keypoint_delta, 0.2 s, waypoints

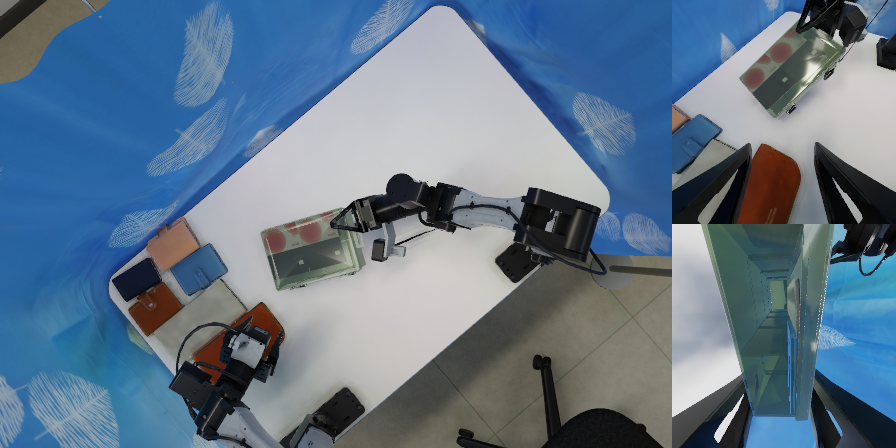R 4 1353 50, -88 39 -26, -36 -92 -13, 50. L -153 1327 -166, 37 61 70, 91 -8 -41, 66. Camera 1459, -1 100 3, 100 1 0

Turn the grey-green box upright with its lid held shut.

R493518502529539514496519507 L500500500496501502504500498
